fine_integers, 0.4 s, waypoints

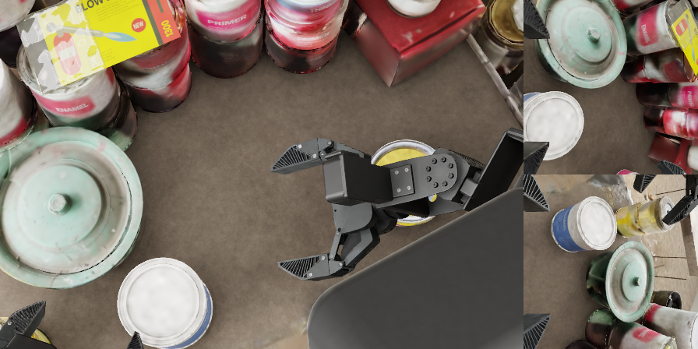R 286 12 185, 27 72 -64, 94 -34 2, 108. L 260 240 185, 58 -50 -65, -66 -75 -1, 108. Camera 105 100 1107, 24 -10 -96, -40 -92 0
28594,1226,18512,-20206,-14348,-9620,10800,25986,24009,18455,24420,-9350,11398,10800

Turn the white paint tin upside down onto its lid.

26297,12173,12886,-16215,-17985,-7208,10800,22517,20830,12768,22892,-11758,10174,10800
